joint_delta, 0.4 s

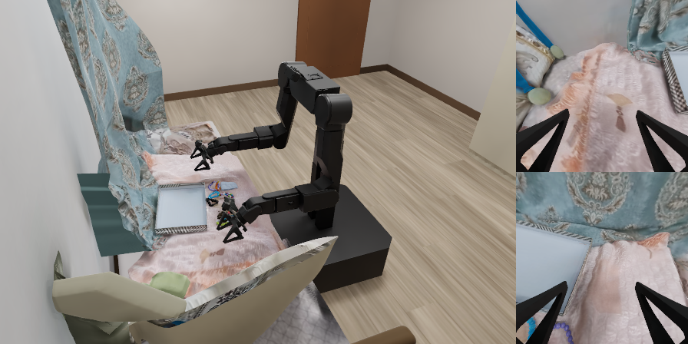R joints -6 9 1 -86 -1 0 33, 613 -272 126, 85 -8 -52, 0 -99 14, 99. L joints 6 -10 0 86 -1 0 -35, 608 286 126, 84 12 -53, 3 -98 -19, 99. Torso joints 160. Base. Camera 846 1424 1220, -27 -78 -56, -95 32 0

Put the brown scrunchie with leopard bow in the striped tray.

R500500500500500500498499 L500500500500500500503500 T505
